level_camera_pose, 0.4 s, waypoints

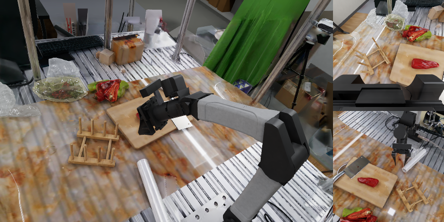R 63 592 499, -63 73 26, 50 13 86, 49. Camera 726, 16 69 71, 97 -23 0
R516648375437573526550513586049

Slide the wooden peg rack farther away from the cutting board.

R501647352442578524539500592050
